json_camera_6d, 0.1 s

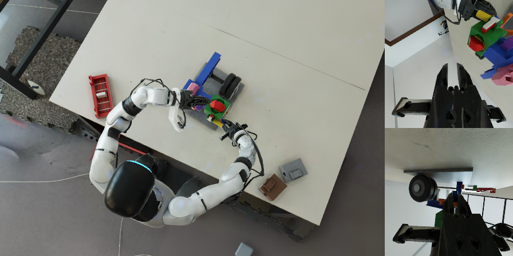R 123 -22 1369, -47 -53 71, -79 61 -7, 10. L 49 -91 1171, 91 3 42, -40 -18 90, 20. Camera 1398, 0 -23 -97
{"right": {"position": [0.123, -0.022, 1.369], "rotation": [0.397, 0.590, 0.703, -0.790, 0.610, -0.067], "gripper": 0.010}, "left": {"position": [0.049, -0.091, 1.171], "rotation": [-0.107, 0.983, 0.152, -0.403, -0.183, 0.897], "gripper": 0.020}}

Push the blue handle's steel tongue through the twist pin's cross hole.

{"right": {"position": [0.121, -0.015, 1.380], "rotation": [0.385, 0.611, 0.692, -0.806, 0.588, -0.070], "gripper": 0.000}, "left": {"position": [0.049, -0.090, 1.171], "rotation": [-0.107, 0.983, 0.152, -0.403, -0.182, 0.897], "gripper": 0.020}}
